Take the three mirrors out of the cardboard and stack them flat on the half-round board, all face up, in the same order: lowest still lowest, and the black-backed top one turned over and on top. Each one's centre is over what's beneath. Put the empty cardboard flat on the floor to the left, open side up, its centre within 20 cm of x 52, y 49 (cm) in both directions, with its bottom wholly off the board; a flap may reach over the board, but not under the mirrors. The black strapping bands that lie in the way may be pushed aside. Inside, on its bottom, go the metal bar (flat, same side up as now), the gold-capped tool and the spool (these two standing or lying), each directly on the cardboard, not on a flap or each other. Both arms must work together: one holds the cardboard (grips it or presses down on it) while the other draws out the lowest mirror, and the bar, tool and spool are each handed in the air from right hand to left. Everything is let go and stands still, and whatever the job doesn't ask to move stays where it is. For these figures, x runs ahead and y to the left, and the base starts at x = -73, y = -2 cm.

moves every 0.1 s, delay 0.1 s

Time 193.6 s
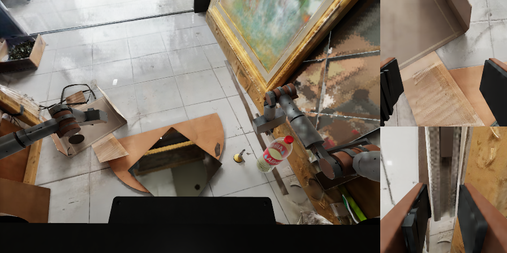C558 R604707368532595504589469532020e610632294 L393690374497590544599498511058e343620284 E500558

R450469496500481501490 L560488491502525499495
R444473495500478501490 L561488491501525499495
R443476494500476500490 L560488491501525500500
R442478493500474500490 L561488491502525499500
R442482493501471500490 L561488491501525499495
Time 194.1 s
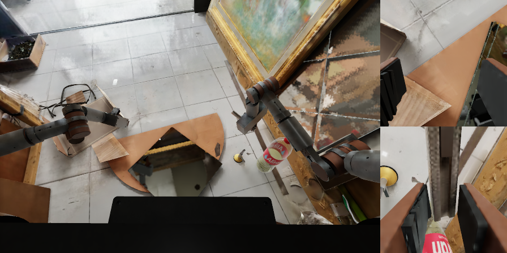C558 R577692365528595515569469565020e604632293 L425683369519588543593498463054e348618293 E500558

R443485493501468501490 L560487491501525500495
R443487493500465501490 L561486492502525499500
R444489493500464500490 L561487492502525499500
R448490493500466500490 L561487491501525500495e538505519
R453491494500469500490 L561487491501524500495e543508516
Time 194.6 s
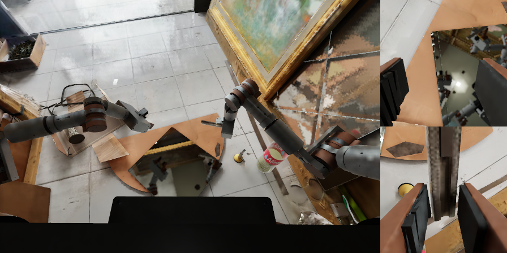C558 R546684362512595529516469594020e598629295 L458677363538587530564499423049e361616306 E500558

R467494496500479500490 L563486491501524498495
R479496497500487500490 L562486492501525499500
R490498498500494500490 L553489493501521500500e546500513
R498499499 L547489493502519499500e545505505
L534492494501513499500
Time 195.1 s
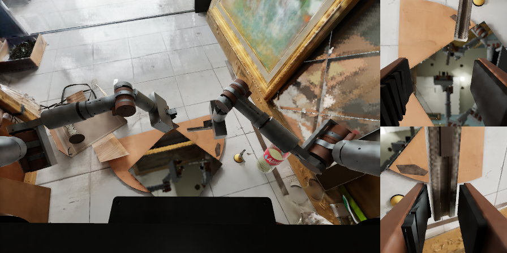C558 R532682360503595531488469594020e595627297 L490671358548587512524501403043e384616315 E500558

L522494497500508499500
L511498499500504500500e514505497
L503499500e508508494
hold
hold
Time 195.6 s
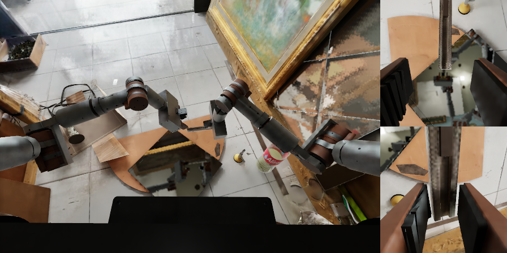C558 R532682360503595531488469594020e595627297 L498668357550586507514501401043e394617316 E500558

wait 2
L503507499
L506513499
L508520499e513514487
L511524498e517517484
L513522498
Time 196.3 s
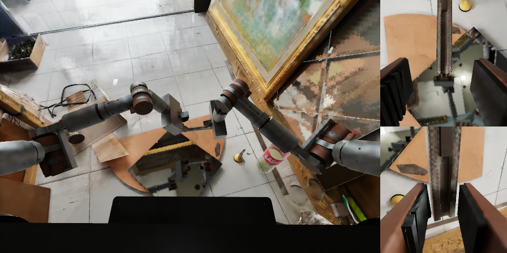C558 R532682360503595531488469594020e595627297 L500675356549587508513501401043e397620313 E500558

L511520500
L508515500
L506511500e511507492
L503505501500500499460e507506493
L503500499499500499460
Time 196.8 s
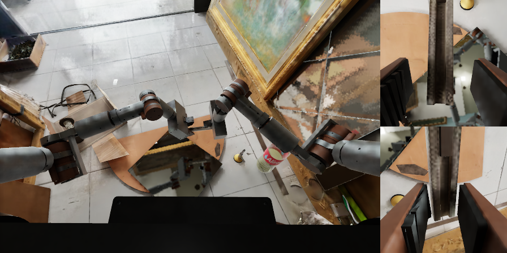C558 R532682360503595531488469594020e595627297 L505683357550586508513501401032e403623309 E500558

L500500500500500500479
L500500500500500500481
L500501500500500500481
L501500501500500500481
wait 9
R500501500500500500514
R500501500500500500507
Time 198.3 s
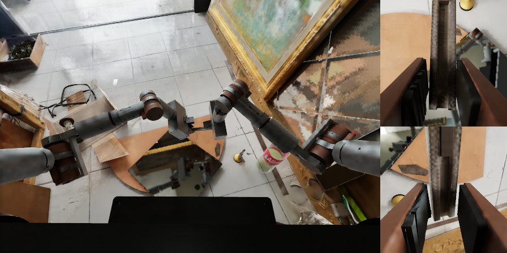C558 R532682359503595531488470594025e595627297 L505684357550586507513501401020e404624309 E500558

hold
hold
hold
hold
hold
R500497499500500500510 L500500499
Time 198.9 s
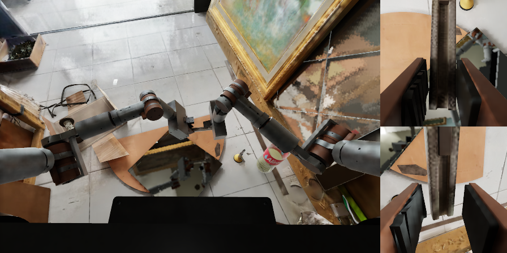C558 R532682360503595531488469594028e595627297 L505684357550586507513501401020e404624309 E500558

R500495498500499500510 L499500500
R499485495 L496496500
R499475492 L494491499
R502474490501505502500 L482491502500493499490e485509490
R506475488502510504500 L470493505500486500490e477514484
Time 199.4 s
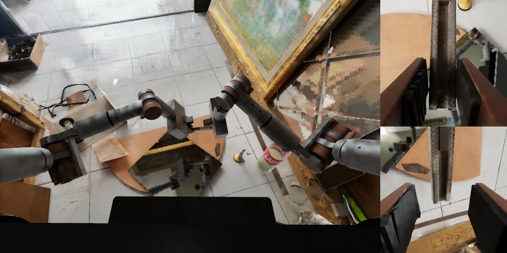C558 R532674357502595532489469594037e595627297 L503681356550586508515501401020e401625307 E500558

R512488487504519507500 L456499508500479500490
R519500486505527510500 L445504512500473500490
R525510483506531512500 L439509512500469500490
R527515482507534514500 L438510513500467500490
R528517481506535514500 L437512512499467500490
